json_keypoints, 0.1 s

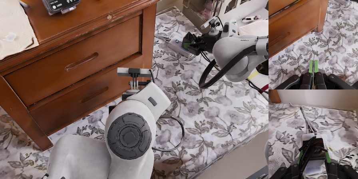R 646 -479 67, 80 26 -54, 31 -95 0, 41. L 382 -54 275, 50 -29 -82, -49 -87 1, 0. Camera 85 107 924, 46 -25 -85, -48 -88 0
{"right": {"points": [550.4, -510.1, 131.7, 636.8, -449.6, 66.8, 655.8, -507.9, 66.6]}, "left": {"points": [322.8, -19.2, 373.1, 377.2, -62.5, 274.8, 387.2, -44.9, 274.7]}}

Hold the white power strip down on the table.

{"right": {"points": [549.4, -508.9, 131.7, 641.9, -467.2, 66.8, 648.5, -487.6, 66.7]}, "left": {"points": [322.5, -19.1, 373.4, 377.1, -62.2, 275.1, 387.0, -44.8, 275.0]}}
